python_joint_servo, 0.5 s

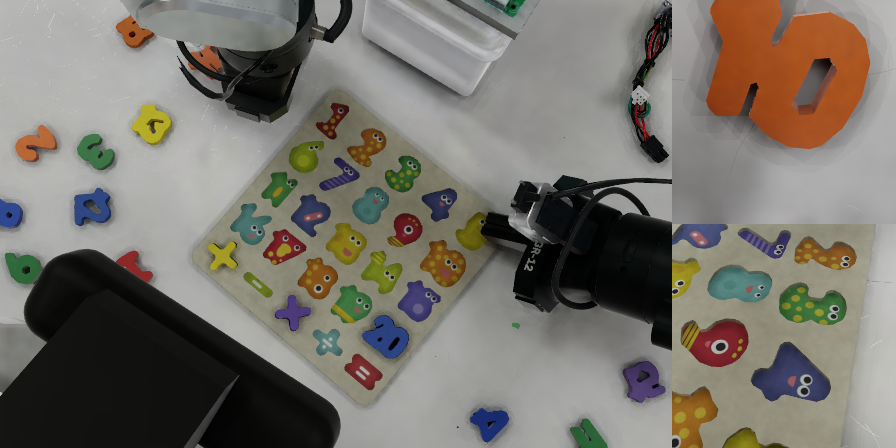R joints -55 -39 52 -46 54 -65 -25, 353 -102 19, -11 81 -57, 99 13 0, 0. L joints -73 47 -75 -81 -114 -64 110, 367 164 15, 0 0 -100, 97 24 0, 35. Camera 148 -45 826, 15 10 -98, 54 -84 0
right.servo_j([-0.966, -0.685, 0.900, -0.801, 0.939, -1.129, -0.428])
right.gripper.move(0.000)
left.servo_j([-1.269, 0.825, -1.306, -1.410, -1.983, -1.118, 1.915])
left.gripper.move(0.035)

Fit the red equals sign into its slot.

right.servo_j([-0.967, -0.687, 0.904, -0.803, 0.945, -1.119, -0.423])
left.servo_j([-1.304, 0.903, -1.264, -1.648, -1.985, -1.230, 1.636])
left.gripper.move(0.023)
